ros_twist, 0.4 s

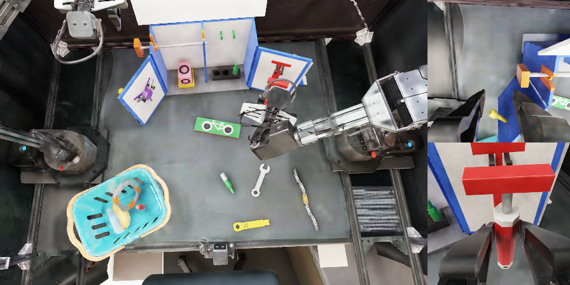R 135 -174 151, 87 -32 -37, -35 -94 -2, 22. L 275 264 293, 0 -1 -100, 4 -100 1, 32. Camera -182 14 814, 25 -1 -97, -5 -100 -1

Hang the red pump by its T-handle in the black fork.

right_twist: {linear: {x: 0.035, y: -0.012, z: 0.000}, angular: {x: 0.01, y: 0.00, z: -0.01}}
right_gripper: {position: 0.010}
left_twist: {linear: {x: 0.000, y: 0.000, z: 0.000}, angular: {x: 0.00, y: 0.00, z: 0.00}}
left_gripper: {position: 0.033}
